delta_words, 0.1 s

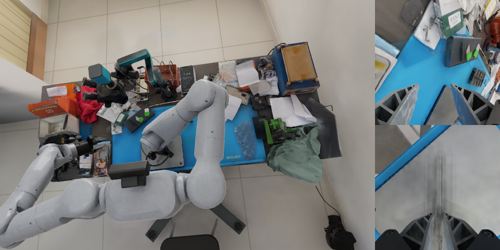R -275 1098 137, -8 99 -12, -83 0 56, 8. L -576 1042 186, 57 74 36, 52 -67 53, 39. Camera 1143, -13 96 25, 99 14 0

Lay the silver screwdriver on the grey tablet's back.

R down 5 tipaway 0 close 7 L right 0 close 1
